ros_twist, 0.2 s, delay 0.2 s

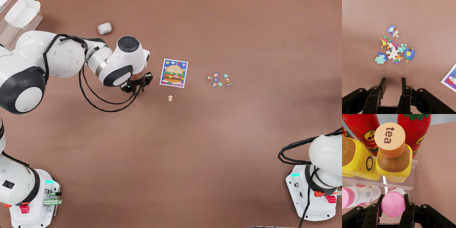R 466 -862 220, -5 -34 -94, -99 11 2, 41. L 393 135 22, -1 1 -100, 38 -92 -1, 30. Camera -187 17 1302, 34 -1 -94, -3 -100 0

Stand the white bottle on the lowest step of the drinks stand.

right_twist: {linear: {x: 0.000, y: 0.000, z: -0.009}, angular: {x: 0.00, y: 0.00, z: 0.00}}
right_gripper: {position: 0.001}
left_twist: {linear: {x: 0.000, y: 0.002, z: -0.001}, angular: {x: 0.00, y: 0.00, z: 0.00}}
left_gripper: {position: 0.030}
